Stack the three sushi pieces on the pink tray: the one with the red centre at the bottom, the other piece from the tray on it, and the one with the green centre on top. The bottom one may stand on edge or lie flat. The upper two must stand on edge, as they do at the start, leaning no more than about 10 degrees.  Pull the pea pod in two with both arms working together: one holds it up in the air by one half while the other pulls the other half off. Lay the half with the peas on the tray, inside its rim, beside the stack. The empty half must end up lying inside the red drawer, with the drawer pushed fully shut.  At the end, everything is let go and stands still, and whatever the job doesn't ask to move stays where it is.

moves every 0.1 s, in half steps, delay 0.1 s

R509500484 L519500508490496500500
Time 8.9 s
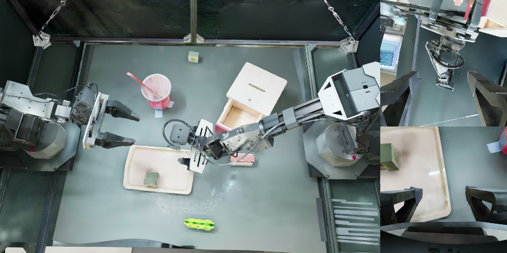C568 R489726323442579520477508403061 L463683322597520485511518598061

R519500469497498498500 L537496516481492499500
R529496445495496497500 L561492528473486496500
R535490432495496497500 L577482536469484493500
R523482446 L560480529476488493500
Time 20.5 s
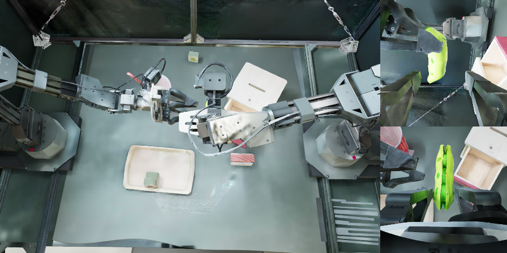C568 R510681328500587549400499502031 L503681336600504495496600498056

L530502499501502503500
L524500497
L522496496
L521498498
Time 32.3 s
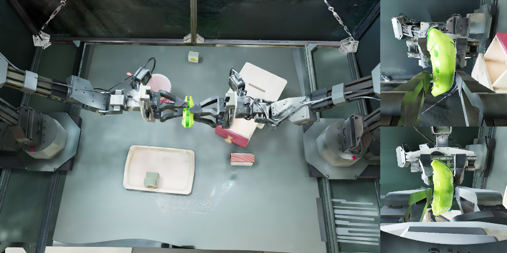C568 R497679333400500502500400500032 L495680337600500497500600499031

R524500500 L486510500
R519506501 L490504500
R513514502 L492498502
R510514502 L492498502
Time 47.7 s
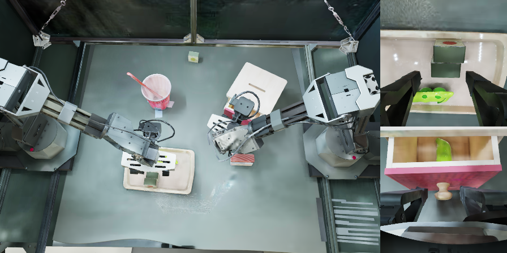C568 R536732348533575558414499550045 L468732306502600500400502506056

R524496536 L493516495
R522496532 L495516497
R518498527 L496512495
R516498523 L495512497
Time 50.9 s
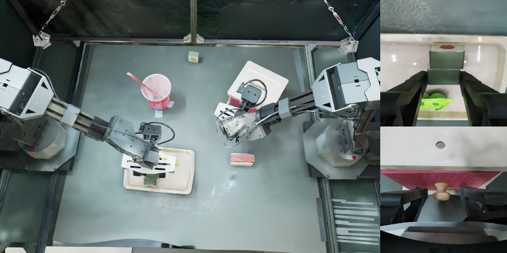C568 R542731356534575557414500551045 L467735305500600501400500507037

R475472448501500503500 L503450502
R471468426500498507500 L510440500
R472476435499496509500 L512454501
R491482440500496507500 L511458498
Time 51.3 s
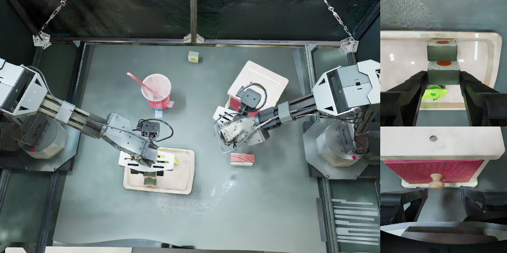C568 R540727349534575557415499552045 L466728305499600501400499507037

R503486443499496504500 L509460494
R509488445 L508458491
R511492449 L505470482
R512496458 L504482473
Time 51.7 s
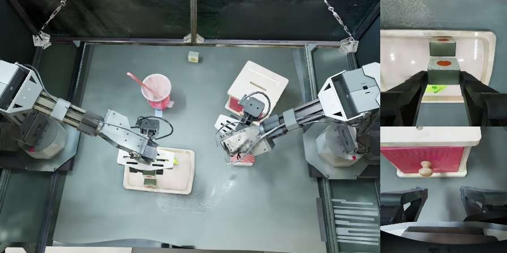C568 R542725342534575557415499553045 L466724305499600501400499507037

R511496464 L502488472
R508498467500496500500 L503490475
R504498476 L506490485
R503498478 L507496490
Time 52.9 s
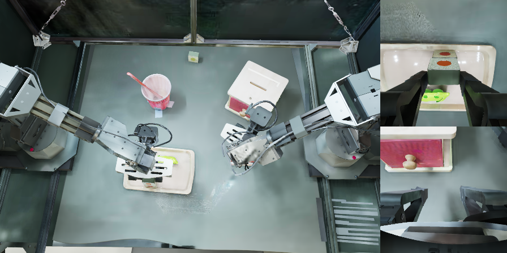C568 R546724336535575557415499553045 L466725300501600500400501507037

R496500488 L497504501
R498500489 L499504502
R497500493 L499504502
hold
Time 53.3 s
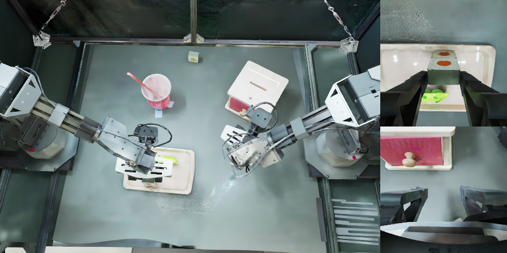C568 R545724335533575557414499551045 L466725300501600500400501507037

hold
hold
L500500500500498500514
L500500500498498499513
L502500501498500499512
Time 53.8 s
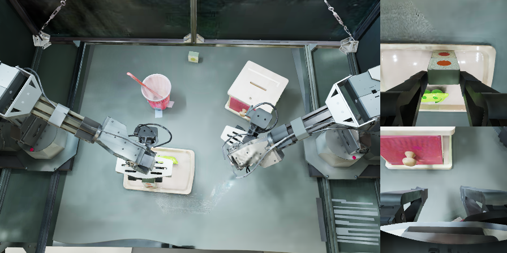C568 R545724335533575557414499551045 L466725300501600500400501507047

hold
hold
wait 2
L502468501
L502436501499502497500
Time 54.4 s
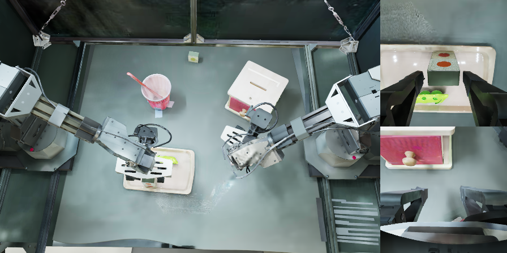C568 R545724335533575557414499551045 L465725300500600500400500507049

L516406526504504481500
L532390549507506466500
L546396578512502462500
L551408599515498464500
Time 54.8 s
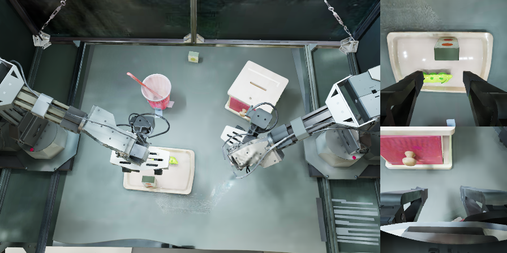C568 R545724335533575557414499551045 L469710306513599504401513510049

L547432596517496473500
L544448587516496480500
L544456577515496481500
L536464554510498485500
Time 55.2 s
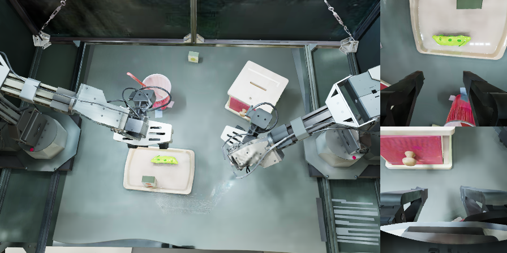C568 R545724335533575557414499551045 L475702322524596513403523509049

L534472556511496488505
L538478565514496490505
L544480580517494493500
L534486560513496495500
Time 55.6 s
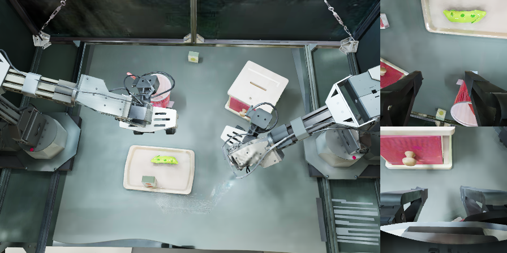C568 R545724335533575557414499551045 L480699332528594521404527509053

L535490561513496495500
L539490566515498496500
L543492581518496495500
L533490562513496495500
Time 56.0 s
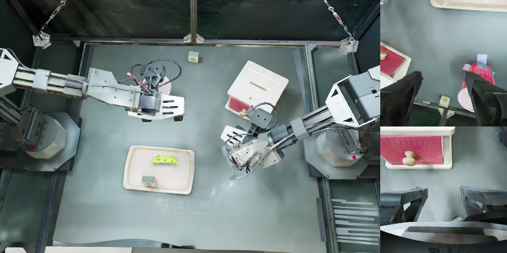C568 R545724335533575557414499551045 L485699343529591529404527509053

L534490560512496496500
L538490568517498497500
L542492583518498498500
L534490563514498497500
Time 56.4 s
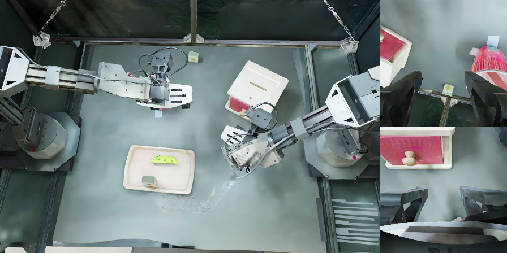C568 R545724335533575557414499551045 L489699353528589537404527509053

L533494562514498497500
L536500567517498500500
L541504582519498501500
L531498563514500500500
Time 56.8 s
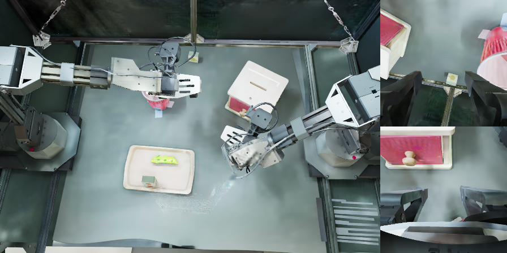C568 R545724335533575557414499551045 L494701364526586544404524510053

L531508561513500502505
L534518563515502506505
L537526572517502507500
L527514555514500505500
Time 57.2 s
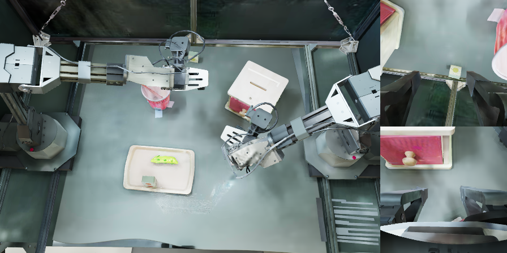C568 R545724335533575557414499551045 L498706374522584550403519512057

L525522552514502505500
L529532552514506507500
L530542555516506511500
L524524546513504506500
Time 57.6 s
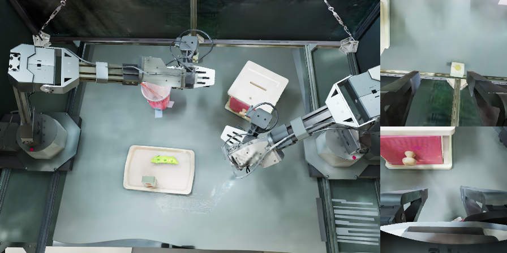C568 R545724335533575557414499551045 L502713382518581555402511515058

L521520539511504505500
L523518538511504505500
L521518536509504504500
L517510531508504503500
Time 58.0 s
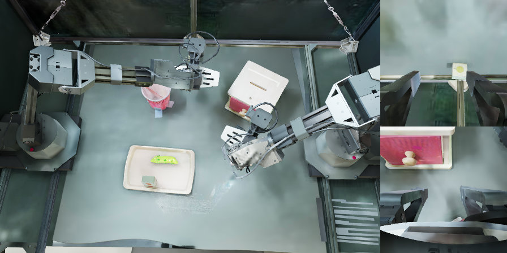C568 R545724335533575557414499551045 L504720387515580559402505518058

L515506527509502501500
L512498521507502500500
L513494519
L515494517504502498500
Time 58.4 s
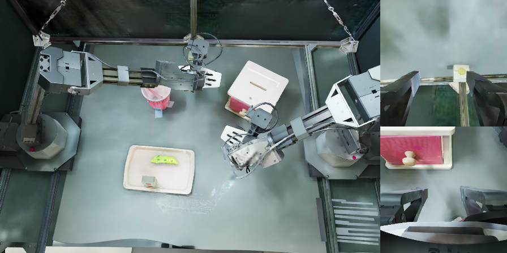C568 R545724335533575557414499551045 L505723389514578560402502519058

L513496519506502499500
L512496521506500499500
L514494522506502499500
L513492516506502499500
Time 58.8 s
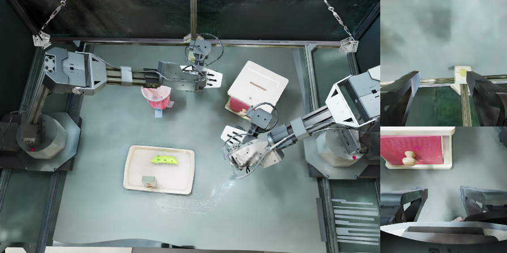C568 R545724335533575557414499551045 L506725391513578561402500520058

L510486514
L509484511
L510482510
L509482508
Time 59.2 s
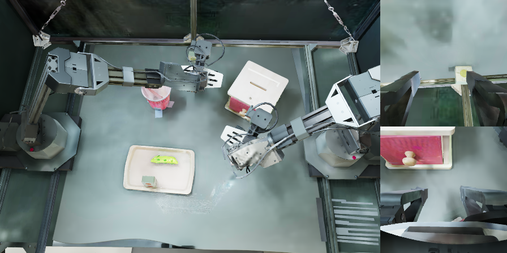C568 R545724335533575557414499551045 L506726392513578562402500520058

L509484508
L506486509
L504488505
L502492504
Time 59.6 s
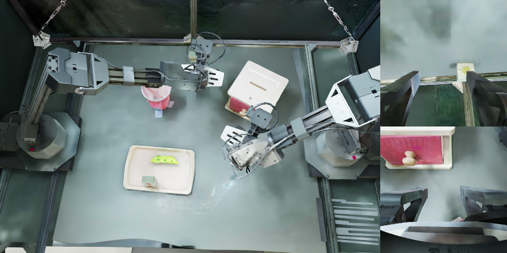C568 R545724335533575557414499551045 L507725393513577563402500520058

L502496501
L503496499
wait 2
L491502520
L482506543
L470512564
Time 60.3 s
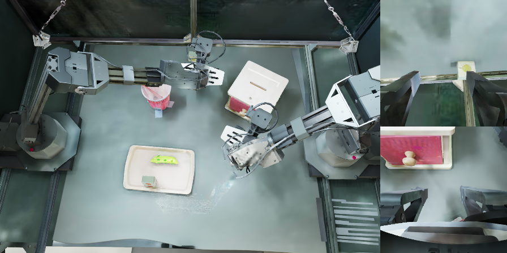C568 R545724335533575557414499551045 L507724395514576563402501521058

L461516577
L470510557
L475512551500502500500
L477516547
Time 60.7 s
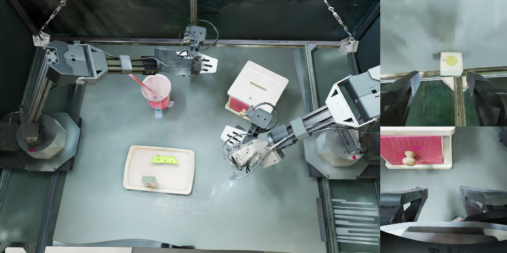C568 R545724335533575557414499551045 L502726408514576563402501520058

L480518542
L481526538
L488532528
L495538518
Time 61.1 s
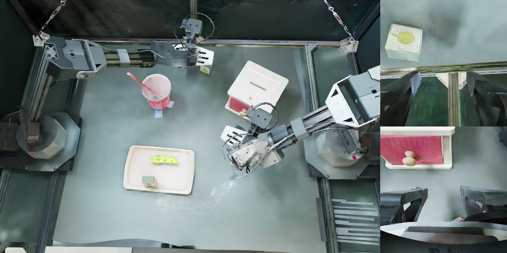C568 R545724335533575557414499551045 L500728415515576563402502521058

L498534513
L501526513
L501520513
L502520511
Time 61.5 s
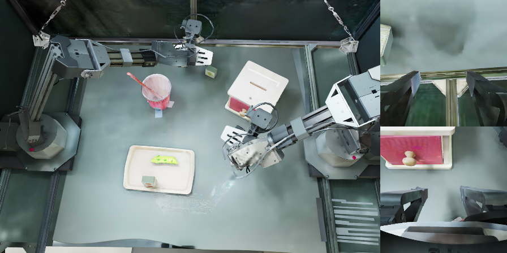C568 R545724335533575557414499551045 L500732417515576563402501521058

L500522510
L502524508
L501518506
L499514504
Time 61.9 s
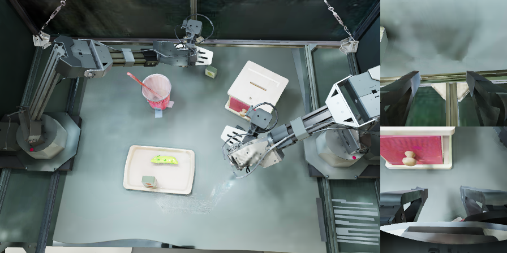C568 R545724335533575557414499551045 L500734419515576563402501521058

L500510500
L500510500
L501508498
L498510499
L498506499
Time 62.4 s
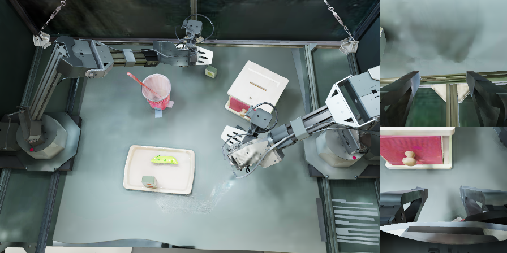C568 R545724335533575557414499551045 L500735419515576563402501521058

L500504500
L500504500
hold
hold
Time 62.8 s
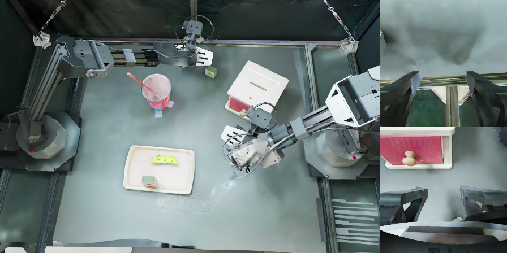C568 R545724335533575557414499551045 L500735419515577563402501522058

hold
L501470498
L499444497500502500500
L517436475492510502500
L538430456487518501500
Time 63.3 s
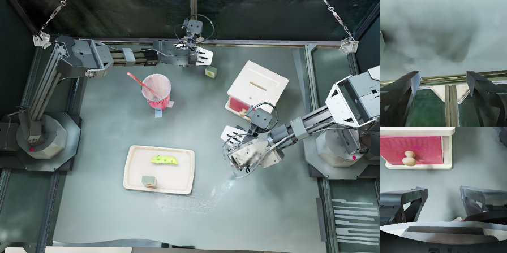C568 R545724335533575557414499551045 L500732418514578560403498524058

L533448460490512498500
L538466449488516499500
L549478437483522503500
L556486427481526504500
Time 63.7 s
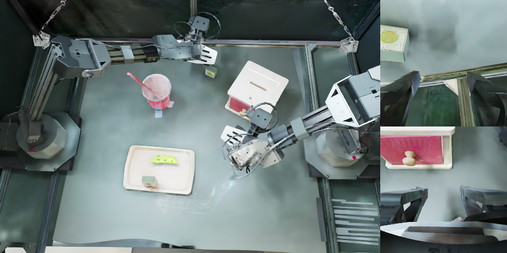C568 R545724335533575557414499551045 L505727411517584552406498534058

L553496427479524502500
L537504443483518503500
L528516466489512502500
L524524480492508502500
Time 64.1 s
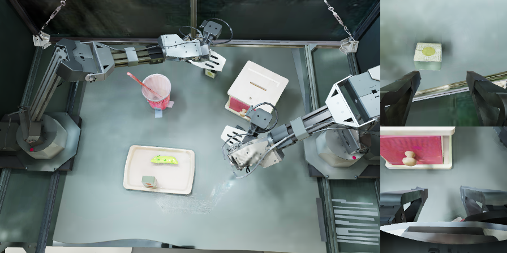C568 R545724335533575557414499551045 L512728403520589541411500545058

L524528487494508501500
L520524489494506501500
L514514490
L510514492
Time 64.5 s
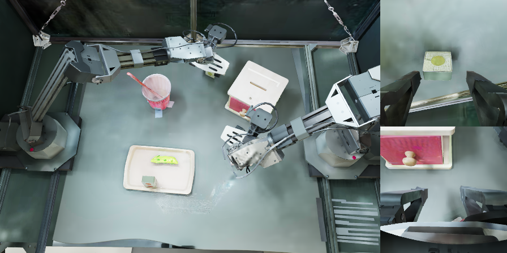C568 R545724335533575557414499551045 L514732402520590537412500548058

L509512497
L510512500
L510512500
L509512501
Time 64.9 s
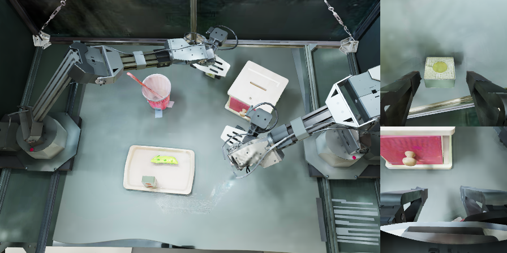C568 R545724335533575557414499551045 L515735402520591537412500548058

L507506500
L507502500
L504498501
L504496501
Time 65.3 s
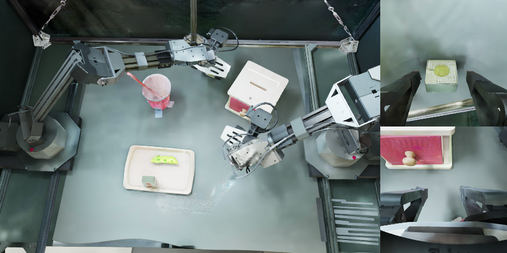C568 R545724335533575557414499551045 L516736402520591537412500548058

L503498499
L503498499
L503496499
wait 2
L500498500500500500460
L500498500500500500460
L500498500500500500460
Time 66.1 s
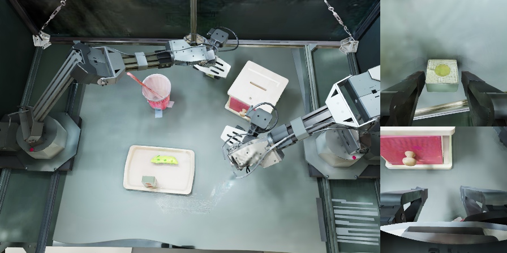C568 R545724335533575557414499551045 L516736402521591537412500548037

L500498500500500500463
L502498501500500500463
L500498500500500500463
hold
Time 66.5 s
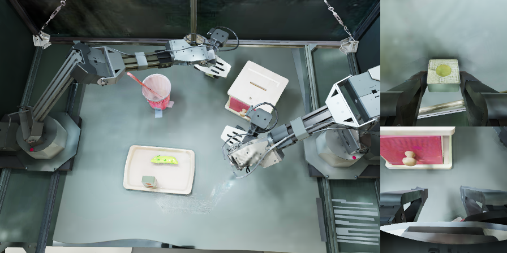C568 R545724335533575557414499551045 L516736402521591537412501548037

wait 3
L498472499
L498442499
L487418469498490496490
L480400442494480491490
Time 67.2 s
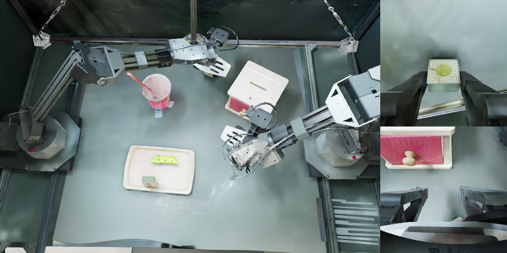C568 R545724335533575557414499551045 L514731402519591537411500546037

L470424421493480495490
L467456407492486502490
L465478407491488506490
L475484438495492504490
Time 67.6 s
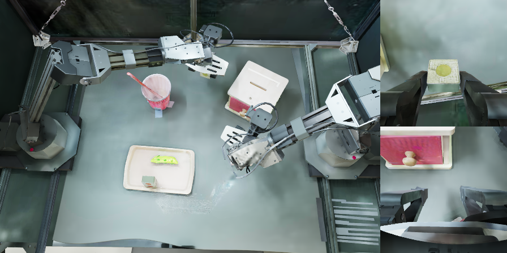C568 R545724335533575557414499551045 L509722389516593535407502536037

L474484443496492502490
L467486436495490504490
L462482422497488505490
L474486436497494505490
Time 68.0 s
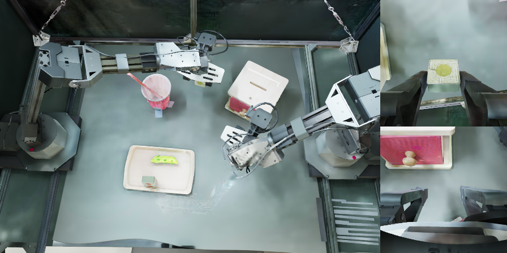C568 R545724335533575557414499551045 L504720380511594533404502529037

L474486436498494503490
L466488433498490503490
L458484424498488506490
L472488442499494504490
